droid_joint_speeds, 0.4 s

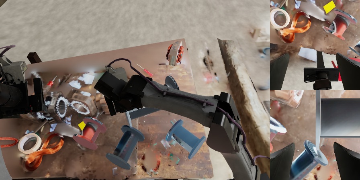R joints 55 120 117 -55 27 37, 332 68 192, 65 13 -75, 18 -98 -1, 73. L joints 12 85 111 -86 5 10, 276 359 328, 51 1 -86, 1 -100 -1, 87. Camera -118 25 823, 64 -1 -77, -14 -99 -10

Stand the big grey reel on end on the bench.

[-0.05, 0.10, -0.05, 0.19, -0.02, -0.05, 0.17, 0.00, 0.00, 0.00, 0.00, 0.00, 0.00, 0.00]
